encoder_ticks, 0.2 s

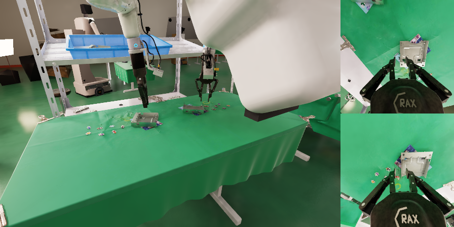R joints 120 -58 -95 83 -88 -82 -4, 369 -214 66, -3 2 -100, 60 80 0, 35. L joints -122 80 96 -49 80 84 -8, 435 106 71, -5 -11 -99, -87 49 -1, 36. Camera -345 385 381, 81 -43 -40, -47 -88 0
3417,1388,968,2992,1047,1118,2005,35,659,2960,3143,1496,2963,3002,1957,36

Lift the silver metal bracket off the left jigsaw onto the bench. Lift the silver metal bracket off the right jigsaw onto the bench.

3390,1375,957,2995,1021,1145,2016,35,689,2967,3150,1505,2976,2974,1960,35
